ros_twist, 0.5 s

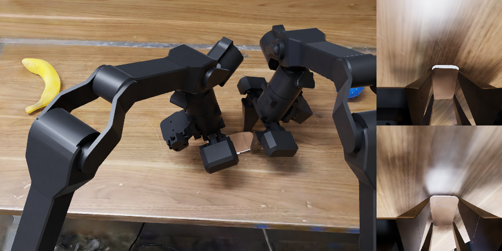R 400 -107 15, -9 30 -95, -96 -27 0, 42. L 378 -36 19, 8 -23 -97, 96 28 1, 41. Camera -122 1 717, 62 2 -79, 4 -100 0

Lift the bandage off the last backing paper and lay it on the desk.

right_twist: {linear: {x: 0.011, y: -0.043, z: 0.005}, angular: {x: 0.00, y: 0.00, z: 0.00}}
right_gripper: {position: 0.040}
left_twist: {linear: {x: 0.003, y: -0.008, z: 0.001}, angular: {x: 0.01, y: 0.00, z: 0.00}}
left_gripper: {position: 0.036}
